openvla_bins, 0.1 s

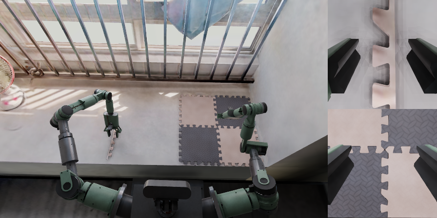R 409 57 1323, -2 16 99, 100 5 1, 60. L -370 195 1454, -4 84 54, -99 -10 7, 49. Camera 1380, -1 -51 -86

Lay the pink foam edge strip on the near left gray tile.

128 128 128 128 128 128 203 128 128 128 128 128 128 170
